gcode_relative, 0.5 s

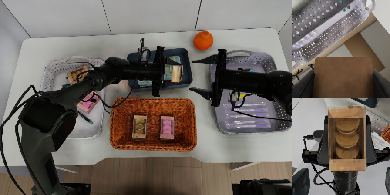R 332 -127 248, 41 80 -43, -82 12 -56, 77. L 380 -74 186, 16 -88 -44, 80 -15 58, 51. Camera -2 1 864, 40 4 -92, -3 -100 -6

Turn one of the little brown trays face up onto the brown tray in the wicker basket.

T1 G91 G1 X0.0 Y0.0 Z0.0 A0.0 B0.0 C0.0 S77.5
T2 G91 G1 X0.3 Y-2.4 Z0.7 A-0.7 B0.8 C0.5 S39.7
